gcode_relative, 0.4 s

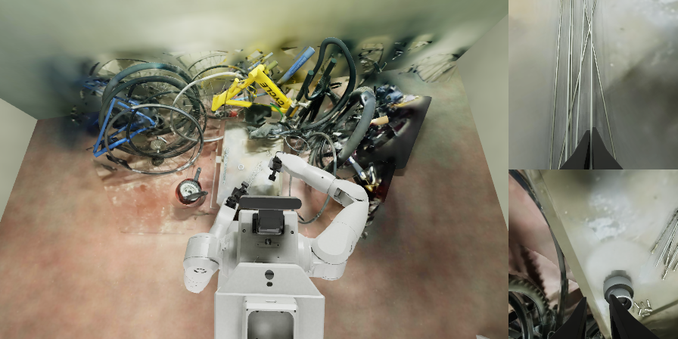R 506 -93 135, 1 0 -100, 36 93 1, 18. L 387 107 28, 56 -37 -74, -54 -84 1, 2. Camera 32 43 1557, 31 0 -95, 2 -100 0

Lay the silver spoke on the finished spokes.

T1 G91 G1 X-1.9 Y-6.9 Z2.2 A0.0 B0.0 C0.0 S19.0
T2 G91 G1 X0.1 Y1.0 Z-3.2 A-0.2 B-0.2 C-0.7 S0.0
